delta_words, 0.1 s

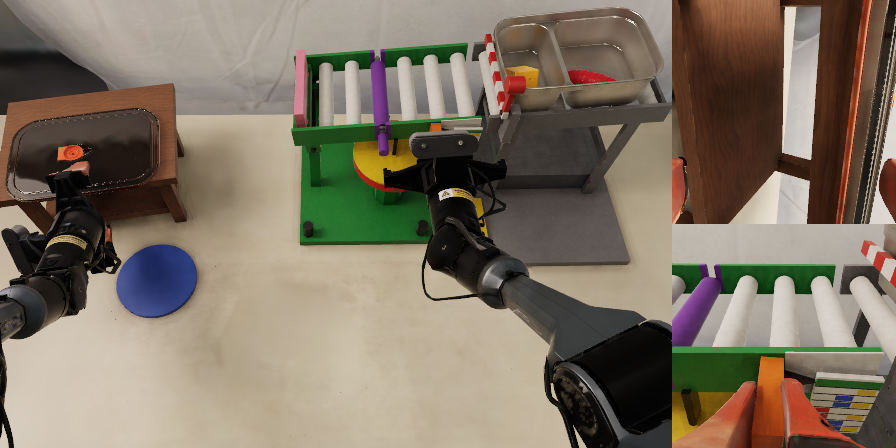R 147 645 519, 0 26 97, 100 -9 2, 15. L -375 724 472, -15 44 89, -8 -90 43, 103. Camera 849, 0 86 51, 100 0 0

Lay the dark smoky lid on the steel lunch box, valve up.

R right 2 down 5 away 1 tipnear 1 cw 1 tipleft 1 close 15 L right 6 down 12 near 29 tipnear 2
